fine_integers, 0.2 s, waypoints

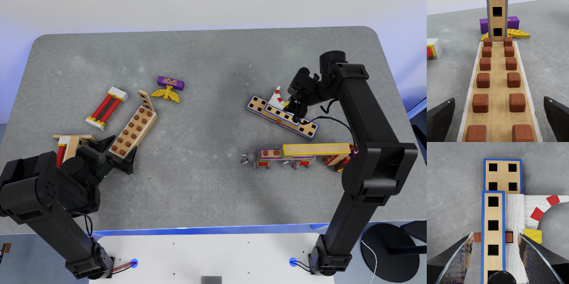R 458 -250 116, 25 43 -87, 86 -51 0, 41. L 365 284 33, 85 -46 -26, -47 -88 0, 84. Camera 5 -8 847, 41 0 -91, -1 -100 0
45847,-24978,11627,-24444,-13889,-6493,4098,36519,28413,3295,22131,-5598,16985,8449

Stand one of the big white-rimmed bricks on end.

45847,-24984,11609,-24446,-13883,-6481,4050,37211,28123,3065,22174,-5547,16993,8522
